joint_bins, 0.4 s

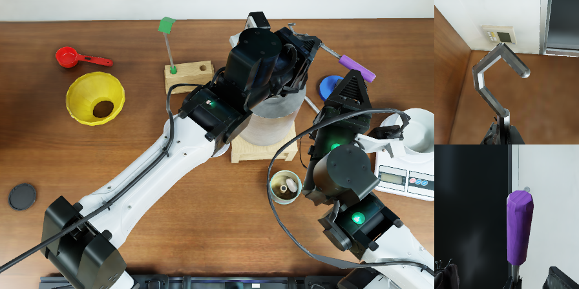R joints 38 58 42 19 56 89, 325 -172 378, 95 -31 4, 4 1 -100, 41. L joints -41 99 90 -4 6 -87, 409 -124 372, 66 -71 -24, 18 -16 97, 6. Camera 30 33 898, 35 1 -94, 1 -100 -1

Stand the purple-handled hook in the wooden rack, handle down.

138 122 125 126 137 127 112 128 128 128 128 128 128 0
